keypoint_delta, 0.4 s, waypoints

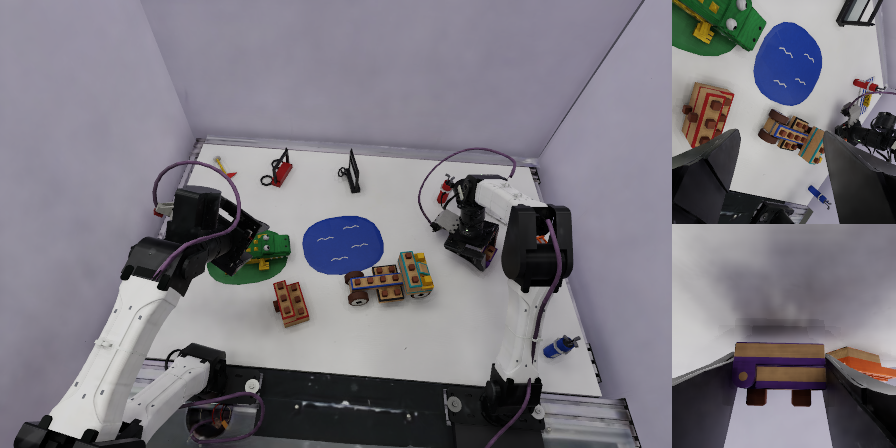R 426 855 481, 29 95 -14, 57 -5 82, 63. L -153 638 388, 17 72 68, 53 -65 55, 73. Camera 882, 2 83 56, 100 -3 0

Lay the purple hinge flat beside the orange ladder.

R496504491531491519482499453 L500500500502497502498503498
